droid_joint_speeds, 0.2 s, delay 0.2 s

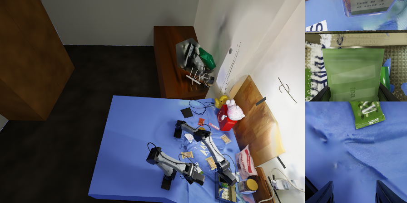R joints -7 53 47 -75 -14 -59, 149 -207 134, 16 22 -96, 80 -60 0, 46. L joints -44 144 128 -54 -21 -44, 446 -121 59, 49 3 -87, 6 -100 -1, 47. Camera -34 -550 1382, -19 59 -78, 95 30 0

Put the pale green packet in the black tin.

[0.00, 0.00, 0.00, 0.00, 0.00, 0.00, 0.53, 0.00, -0.01, -0.03, 0.01, 0.00, 0.00, 0.54]
